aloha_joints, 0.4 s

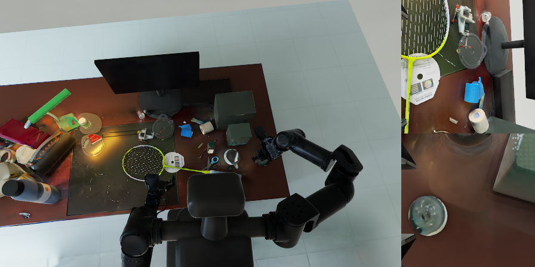R joints -57 -62 84 -99 -112 61 -39, 329 -301 77, 0 0 -100, 36 -93 0, 80. L joints 58 10 3 -144 7 30 -3, 254 221 131, 81 -13 -57, -15 -99 2, 107. Camera 28 37 1344, 33 -1 -94, -4 -100 0
[1.007, 0.176, 0.053, -2.512, 0.127, 0.522, -0.051, 1.00, -0.994, -1.087, 1.471, -1.735, -1.954, 1.066, -0.686, 0.75]

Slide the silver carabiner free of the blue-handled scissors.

[1.007, 0.176, 0.053, -2.512, 0.127, 0.522, -0.051, 1.00, -0.927, -1.012, 1.408, -1.784, -2.080, 1.017, -0.881, 0.67]
